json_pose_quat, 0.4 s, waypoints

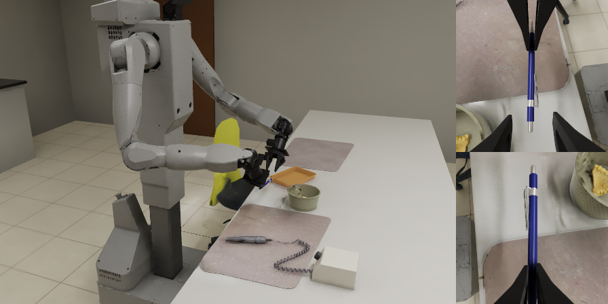R 543 -79 131, 8 61 -78, 99 -13 0, 8. L 556 28 170, -8 -66 -74, -99 12 0, 37. Base. Camera 1034 -1656 884, -36 87 -34, 93 38 0
{"right": {"position": [0.543, -0.079, 0.131], "rotation": [0.215, -0.709, -0.624, -0.248], "gripper": 0.008}, "left": {"position": [0.556, 0.028, 0.170], "rotation": [0.269, 0.621, -0.697, 0.237], "gripper": 0.037}, "base": [0.000, 0.000, 0.000]}

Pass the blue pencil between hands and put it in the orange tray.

{"right": {"position": [0.542, -0.079, 0.131], "gripper": 0.002}, "left": {"position": [0.560, 0.018, 0.150], "rotation": [0.270, 0.621, -0.697, 0.237], "gripper": 0.033}}
